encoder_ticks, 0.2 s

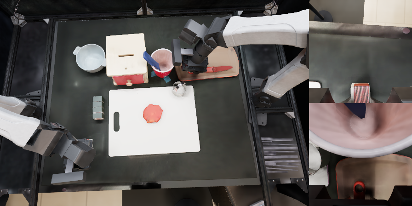R joints -19 96 58 -42 -9 -31, 150 -217 26, -3 23 -97, 100 -1 -3, 37. L joints -44 89 50 -39 18 53, -157 237 19, -37 -2 -93, -6 100 0, 31. Camera -165 -30 735, 24 0 -97, -6 -100 -1
1828,3139,2710,1571,1951,1695,37,1543,3055,2618,1607,2248,2655,31

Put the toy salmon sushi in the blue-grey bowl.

1814,3119,2717,1557,1929,1690,37,1546,3039,2641,1571,2249,2656,0
